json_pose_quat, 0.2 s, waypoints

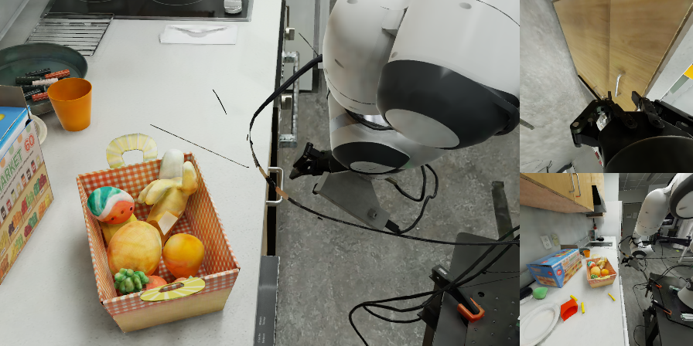R 472 -258 137, 66 -26 -71, 76 22 62, 50. Camera 216 692 959, 27 -73 -63, -94 -34 0
{"arm": {"position": [0.472, -0.258, 0.137], "rotation": [0.359, 0.612, 0.693, 0.129], "gripper": 0.050}}

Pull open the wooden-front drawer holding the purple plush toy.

{"arm": {"position": [0.476, -0.266, 0.135], "rotation": [0.372, 0.610, 0.688, 0.126]}}
